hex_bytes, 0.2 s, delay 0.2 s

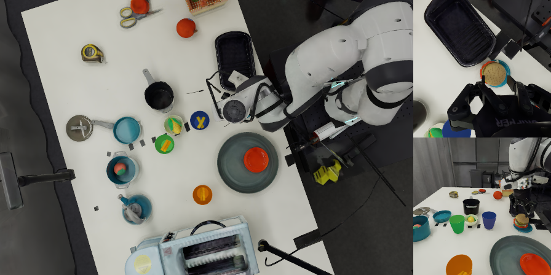R 133 1276 240, 14 96 25, 86 0 -51, 57. Camera 1369, 0 100 8, 100 0 0

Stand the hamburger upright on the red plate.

80F7FC887800800800001
